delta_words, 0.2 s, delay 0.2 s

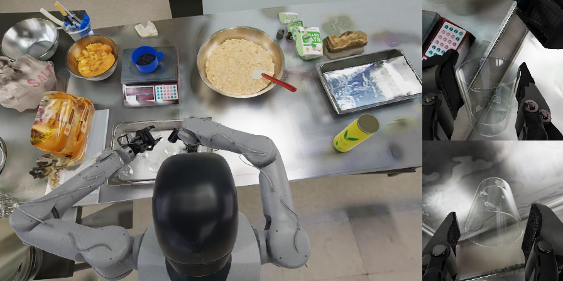R -94 1159 406, -1 100 0, 48 0 88, 65. L -272 1048 449, 61 34 71, 52 51 -69, 51. Camera 1209, -2 93 36, 100 2 0

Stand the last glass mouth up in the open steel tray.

R left 19 up 66 away 4 tipnear 1 cw 1 tipleft 5 open 1 L right 0 tipaway 0 close 40
